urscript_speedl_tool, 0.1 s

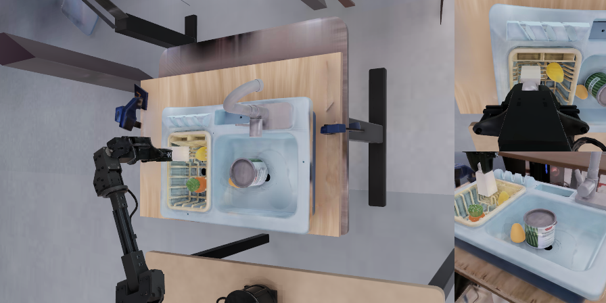R -655 674 5, 1 100 -1, 100 -1 1, 22. Camera 820, -58 82 2, 82 58 0

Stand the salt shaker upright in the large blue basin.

speedl(in_tool([-0.002, 0.123, -0.062, 0.01, 0.03, -0.02]), a=5)
rq_move(182)
